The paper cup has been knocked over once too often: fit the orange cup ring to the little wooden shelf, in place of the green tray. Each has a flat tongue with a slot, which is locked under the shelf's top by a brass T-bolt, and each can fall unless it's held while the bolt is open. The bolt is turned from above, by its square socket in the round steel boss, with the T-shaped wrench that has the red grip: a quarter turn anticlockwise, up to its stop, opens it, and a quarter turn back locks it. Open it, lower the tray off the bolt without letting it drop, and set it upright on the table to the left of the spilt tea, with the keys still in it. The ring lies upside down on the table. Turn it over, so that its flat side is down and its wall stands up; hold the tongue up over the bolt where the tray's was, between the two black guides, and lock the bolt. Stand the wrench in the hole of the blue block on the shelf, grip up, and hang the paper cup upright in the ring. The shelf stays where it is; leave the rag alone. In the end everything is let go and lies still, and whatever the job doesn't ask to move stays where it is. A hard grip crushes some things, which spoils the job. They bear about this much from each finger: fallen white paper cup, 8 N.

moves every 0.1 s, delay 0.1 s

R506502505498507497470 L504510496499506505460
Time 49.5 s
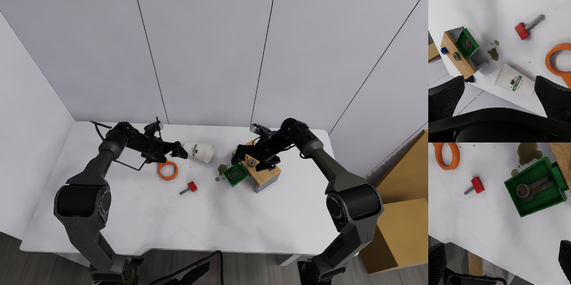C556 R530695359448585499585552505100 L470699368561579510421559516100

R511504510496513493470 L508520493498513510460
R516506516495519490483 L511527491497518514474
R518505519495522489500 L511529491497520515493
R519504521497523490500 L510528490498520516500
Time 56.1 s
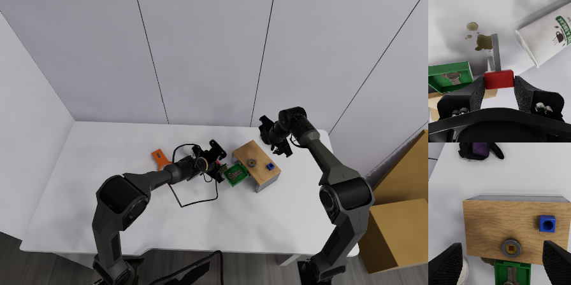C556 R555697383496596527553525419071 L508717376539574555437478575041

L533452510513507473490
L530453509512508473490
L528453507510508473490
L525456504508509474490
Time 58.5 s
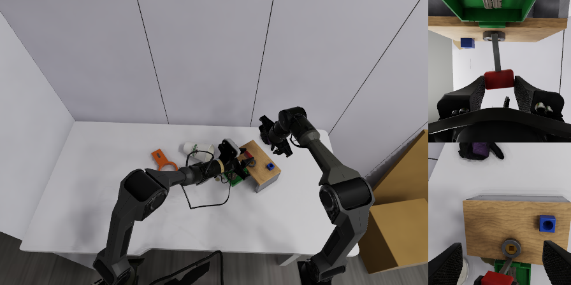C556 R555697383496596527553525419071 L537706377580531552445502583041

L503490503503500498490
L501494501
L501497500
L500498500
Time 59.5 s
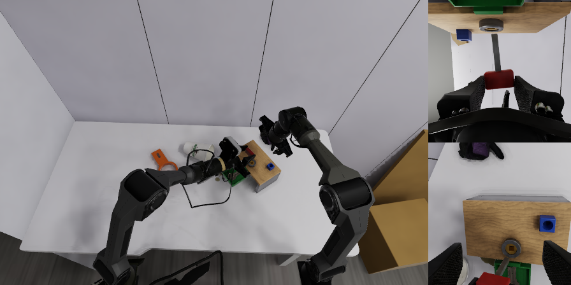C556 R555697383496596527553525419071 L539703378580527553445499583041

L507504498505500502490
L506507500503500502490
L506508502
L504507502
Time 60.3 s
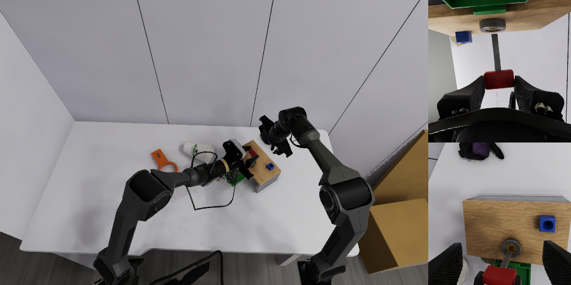C556 R555697383496596527553525419071 L542704378580525555445493583040

L500504499
L500503499
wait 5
L500503500
L500505500
L500506500
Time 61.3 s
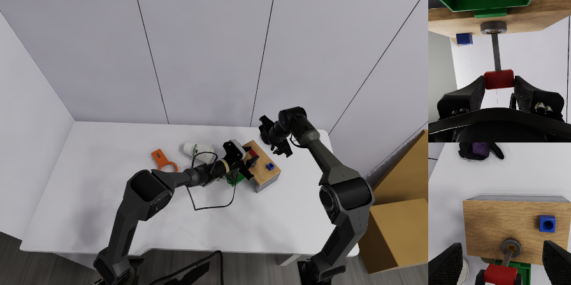C556 R555697383496596527553525419071 L542705378580525555445493583040

L500506500
L500505500
L500506500
L499508500
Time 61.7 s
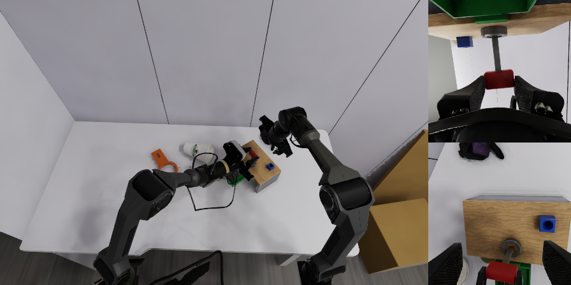C556 R555697383496596527553525419071 L542706378580525555445493583040

L498509499
L498509499
L498509499
L499510500
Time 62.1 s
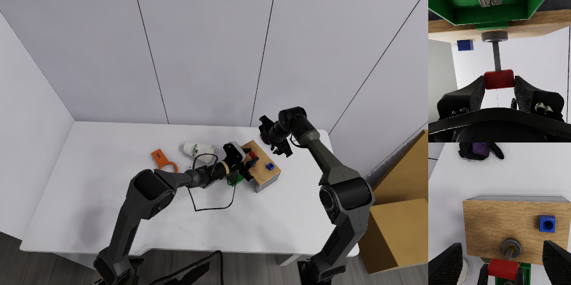C556 R555697383496596527553525419071 L542708378580524554445493583040

L500510501
L500507501
L500505501
L500503501
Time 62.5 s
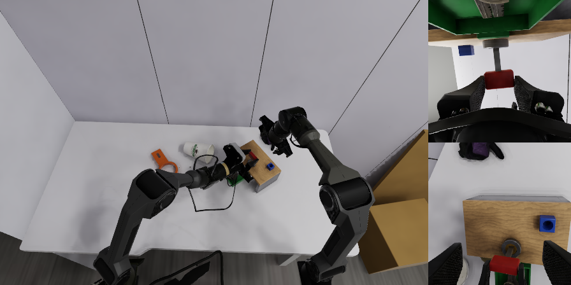C556 R555697383496596527553525419071 L542710378580525554445493584040

L499503501
L499503500
L500503500
L500503501
L500503500
L499503500
L499503500
L499502500
L499502500
L499502500
L500502500
L499502500
L499502500
hold
L500502500
L500502500
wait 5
L500501500499500500540
L500501500499500500540
L500501500499500500540
L501493501501500498521
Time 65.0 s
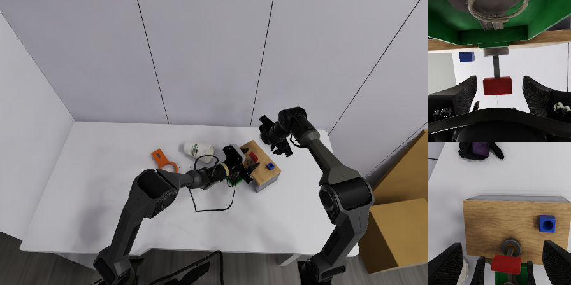C556 R555697383496596527553525419071 L542713378579528554445494583072

L501489500502501497506
L501490501502501497500
L501490501
L500492501
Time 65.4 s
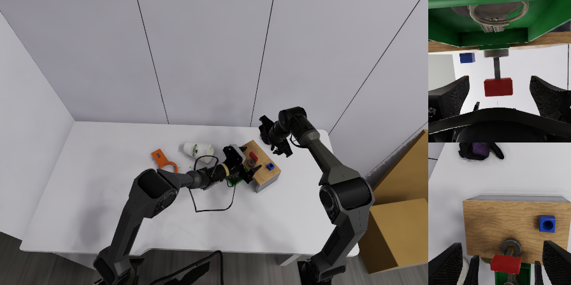C556 R555697383496596527553525419071 L542713378580527554445494584086

R493506497498500500489 L488493492
R485512494496500499489 L475494484
R485512494496500499494 L475497483
R479517492495500499500 L474508483496500506500
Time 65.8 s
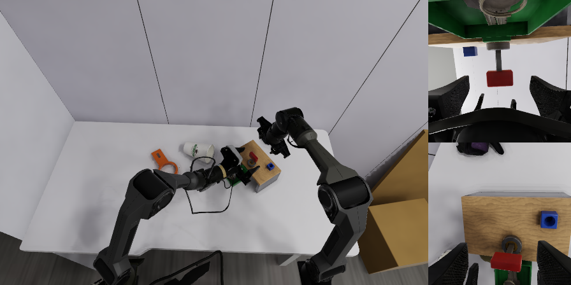C556 R553699382496597525553523419061 L538710375581525554446495584086

R476520490493501498500 L474516482492500510500
R475521490493501498500 L476520482491500511500
R482523491491501497500 L480526485489499512500
R490522493490501496500 L484528488488499513500
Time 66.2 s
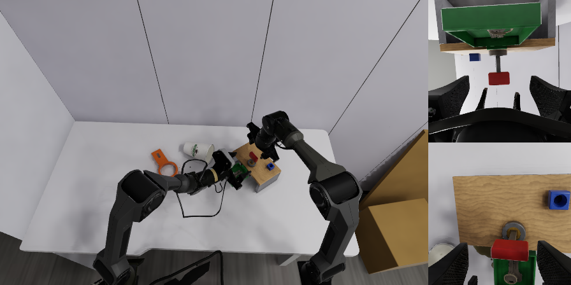C556 R545705380497598519553518417060 L531713370578534552446496584086

R495520495490501496500 L487527491489499512500
R497515495491501497500 L490522492491499510500
R499511496494501498500 L493519495494500507500
R500507496495500499500 L495516497496500504500
